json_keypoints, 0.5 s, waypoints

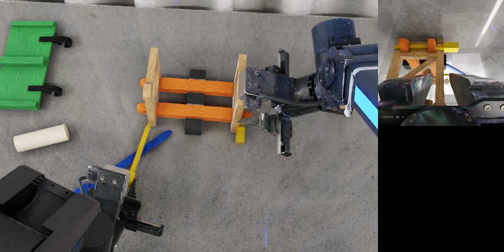R 465 -85 88, 3 71 -70, -100 5 0, 29. L 352 110 34, 81 -23 -54, 27 96 -1, 14. Camera 163 2 834, 35 1 -94, 2 -100 0
{"right": {"points": [461.3, -170.9, 171.6, 489.8, -86.5, 87.6, 440.6, -84.2, 87.6]}, "left": {"points": [254.9, 137.2, 99.8, 356.1, 125.8, 34.2, 347.2, 93.4, 34.7]}}

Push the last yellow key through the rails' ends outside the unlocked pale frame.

{"right": {"points": [461.3, -169.3, 168.6, 490.2, -84.8, 84.5, 439.8, -82.5, 84.7]}, "left": {"points": [257.6, 134.9, 96.7, 358.9, 122.7, 32.8, 354.6, 103.2, 32.8]}}
